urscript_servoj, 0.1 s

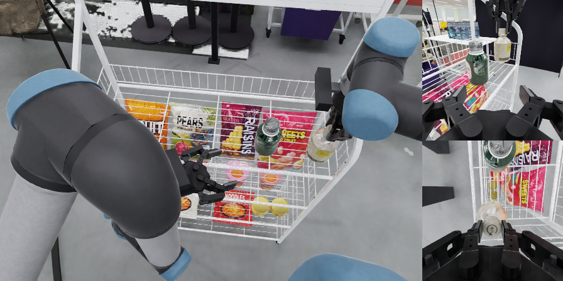R joints -194 -78 104 -116 -90 -104, 559 -257 423, 0 0 -100, 100 0 0, 30. L joints -214 -42 136 -258 -114 7, 457 -17 349, 50 -83 -26, -86 -52 1, 85. Camera 145 -27 1071, 47 7 -88, 14 -99 -1
servoj([-3.3935, -1.3577, 1.8087, -2.0192, -1.5718, -1.8208]) # right
rq_move(164) # right
servoj([-3.7316, -0.7293, 2.3817, -4.5044, -1.9948, 0.1165]) # left
rq_move(0) # left

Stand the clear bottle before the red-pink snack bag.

servoj([-3.3884, -1.3691, 1.8225, -2.0235, -1.5718, -1.8176]) # right
rq_move(254) # right
servoj([-3.7489, -0.7268, 2.3808, -4.5078, -1.9782, 0.1110]) # left
